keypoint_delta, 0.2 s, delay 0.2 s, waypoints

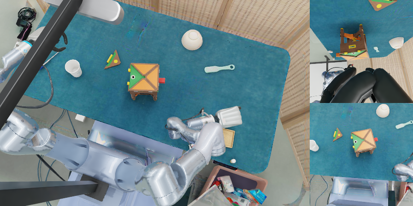R 351 1097 305, 24 71 66, 90 -42 13, 9, tips -18 93 110, -40 102 140, -39 76 93, -50 75 74, -64 75 60. L -380 943 553, 76 64 -11, 22 -10 97, 14, tips 9 96 116, 33 107 145, 30 72 85, 43 78 70, 57 75 56. Camera 1224, 0 95 30, 100 0 0

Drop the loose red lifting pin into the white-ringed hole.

R463477548509503493489506498t500500500 L500499500501502504499502496i500500500r500500500
